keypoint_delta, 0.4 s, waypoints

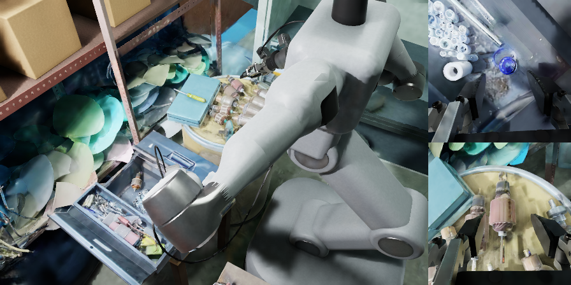R 138 855 1109, -55 74 40, 81 33 49, 57. L -105 1033 576, -4 97 23, 96 -2 27, 48. Camera 1109, 0 75 66, 100 0 0

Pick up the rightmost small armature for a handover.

R500502498504502502496498498 L504504497504500499496500497
